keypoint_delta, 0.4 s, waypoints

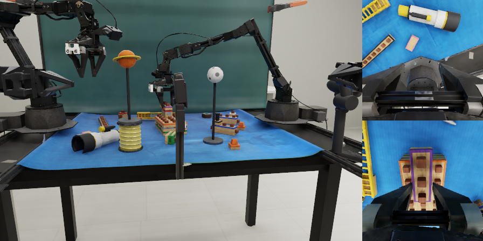R -61 177 1064, -2 100 1, 95 2 31, 30. L -311 35 859, -1 100 -1, -29 -2 -96, 56. Camera 274, 0 22 98, 100 0 0

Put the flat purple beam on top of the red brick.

R498500501515501501494499495 L500500500499499496502499504
